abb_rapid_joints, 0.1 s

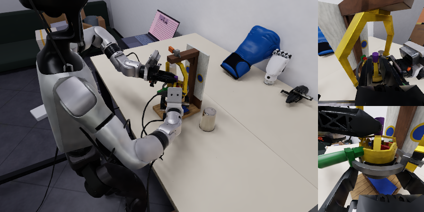R joints -34 -39 45 15 46 -19 25, 345 -22 100, 56 83 -2, 83 -56 2, 74. L joints -80 55 -102 -17 -76 -28 29, 345 -8 167, 74 -67 -11, -67 -74 0, 15. Camera -11 -546 585, 36 67 -65, 88 -48 -1
T_ROB_R: MoveAbsJ [-34.4,-39.4,45.4,15.3,46.5,-19.4,24.7], vmax, fine, tool0;
T_ROB_R: g_MoveTo 73.7;
T_ROB_L: MoveAbsJ [-79.6,55.4,-101.9,-16.9,-76.0,-27.7,28.9], vmax, fine, tool0;
T_ROB_L: g_MoveTo 14.7;

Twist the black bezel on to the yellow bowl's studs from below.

T_ROB_R: MoveAbsJ [-38.5,-37.3,44.9,24.7,49.4,-21.5,37.1], vmax, fine, tool0;
T_ROB_R: g_MoveTo 32.3;
T_ROB_L: MoveAbsJ [-79.5,55.4,-101.9,-16.8,-75.9,-27.7,29.2], vmax, fine, tool0;
T_ROB_L: g_MoveTo 0.0;
